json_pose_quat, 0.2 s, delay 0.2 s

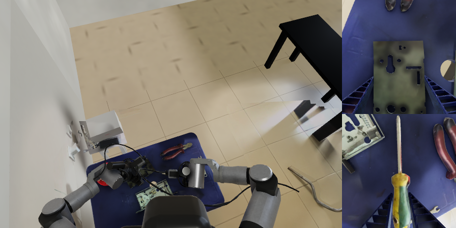R 365 -96 61, 22 18 -96, 98 -6 21, 30. L 403 148 13, 31 -45 -84, -83 -56 0, 90. Camera 50 -15 1295, 49 -1 -87, -3 -100 0
{"right": {"position": [0.365, -0.096, 0.061], "rotation": [0.008, 0.715, 0.684, 0.143], "gripper": 0.030}, "left": {"position": [0.403, 0.148, 0.013], "rotation": [0.133, 0.847, -0.447, 0.253], "gripper": 0.090}}

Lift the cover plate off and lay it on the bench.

{"right": {"position": [0.364, -0.095, 0.047], "rotation": [0.011, 0.787, 0.599, 0.146], "gripper": 0.000}, "left": {"position": [0.404, 0.147, 0.015], "rotation": [0.134, 0.847, -0.447, 0.255], "gripper": 0.049}}
